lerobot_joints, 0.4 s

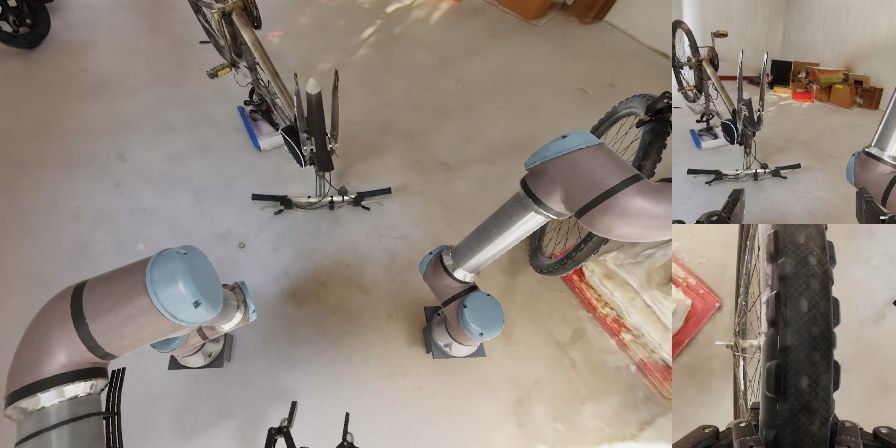R joints 23 -70 52 -73 -73 -38, 437 -892 614, 27 10 -96, 45 86 22, 50. L joints -68 -77 79 -23 -55 7, -186 13 582, 93 -24 -30, -22 -97 10, 87. Camera -172 -5 1198, 50 -3 -87, -4 -100 1
{"right_j1.pos": 23.0, "right_j2.pos": -69.5, "right_j3.pos": 52.2, "right_j4.pos": -72.7, "right_j5.pos": -73.4, "right_j6.pos": -37.6, "right_grip.pos": 57, "left_j1.pos": -67.6, "left_j2.pos": -76.8, "left_j3.pos": 79.0, "left_j4.pos": -22.5, "left_j5.pos": -54.8, "left_j6.pos": 6.9, "left_grip.pos": 99}

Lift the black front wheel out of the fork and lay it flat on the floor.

{"right_j1.pos": 27.0, "right_j2.pos": -72.9, "right_j3.pos": 57.5, "right_j4.pos": -77.5, "right_j5.pos": -76.3, "right_j6.pos": -33.6, "right_grip.pos": 11, "left_j1.pos": -67.6, "left_j2.pos": -76.8, "left_j3.pos": 79.0, "left_j4.pos": -22.5, "left_j5.pos": -54.8, "left_j6.pos": 6.9, "left_grip.pos": 100}
